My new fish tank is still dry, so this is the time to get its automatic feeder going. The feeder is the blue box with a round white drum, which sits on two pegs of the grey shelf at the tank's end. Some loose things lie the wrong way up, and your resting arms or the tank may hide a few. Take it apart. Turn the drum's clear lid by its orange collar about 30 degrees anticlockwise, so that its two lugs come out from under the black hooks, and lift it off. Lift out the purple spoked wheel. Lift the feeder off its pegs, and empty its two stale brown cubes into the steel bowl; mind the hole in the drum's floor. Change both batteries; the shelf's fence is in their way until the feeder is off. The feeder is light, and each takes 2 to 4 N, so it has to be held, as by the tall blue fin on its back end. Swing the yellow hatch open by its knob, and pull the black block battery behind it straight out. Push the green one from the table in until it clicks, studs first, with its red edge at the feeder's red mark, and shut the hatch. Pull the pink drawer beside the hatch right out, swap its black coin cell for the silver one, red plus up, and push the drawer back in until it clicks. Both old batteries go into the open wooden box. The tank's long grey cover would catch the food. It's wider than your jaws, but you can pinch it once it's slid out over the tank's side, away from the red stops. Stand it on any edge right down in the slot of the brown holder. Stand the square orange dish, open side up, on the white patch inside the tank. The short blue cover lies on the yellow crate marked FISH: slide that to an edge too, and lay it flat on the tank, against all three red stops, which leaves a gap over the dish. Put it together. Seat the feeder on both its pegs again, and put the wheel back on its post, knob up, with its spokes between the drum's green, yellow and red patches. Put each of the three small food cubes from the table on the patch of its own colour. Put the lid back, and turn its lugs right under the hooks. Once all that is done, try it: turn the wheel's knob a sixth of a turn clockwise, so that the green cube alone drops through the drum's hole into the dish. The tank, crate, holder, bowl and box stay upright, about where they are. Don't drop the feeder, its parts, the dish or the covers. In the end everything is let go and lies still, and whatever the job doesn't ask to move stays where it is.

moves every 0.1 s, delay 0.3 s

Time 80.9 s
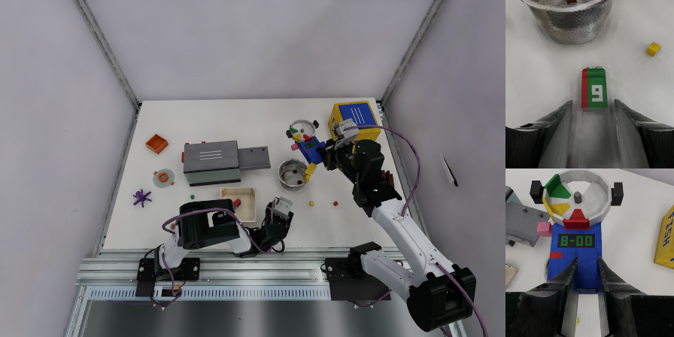C560 R548680377458525587590501543016 L526738348546528584588498452041

hold
L500500499500500500460
L500500499500500500460
L500500500500500500472
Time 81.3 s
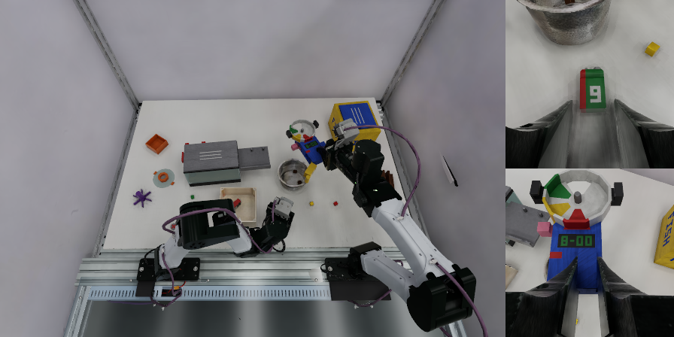C560 R548680377458525587590501543016 L526738348546528584588498452041

L500500500500500500475
L500500500500500500475
L500500500500500500475
hold
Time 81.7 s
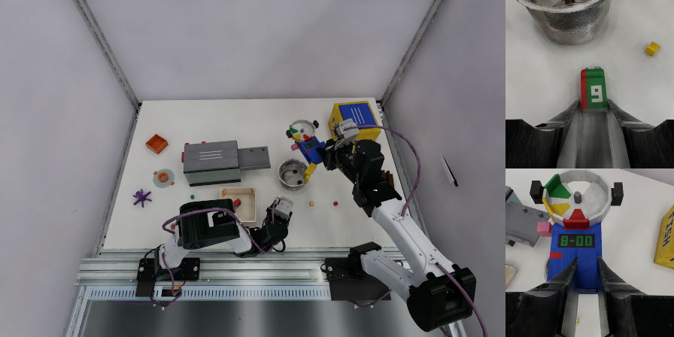C560 R548680377458525587590501543016 L526738348546528584588499452026

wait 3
R497500499 L498493499500500502490
R494500498500501500490 L495486499499500504490
R491500497 L490474497499500505490
R490500496 L485463495499500504490
R492499496 L474449489500500502490
R494500497499501502490 L460444483500500503490
R497499498 L447444477499500505490
L443443475499500506490
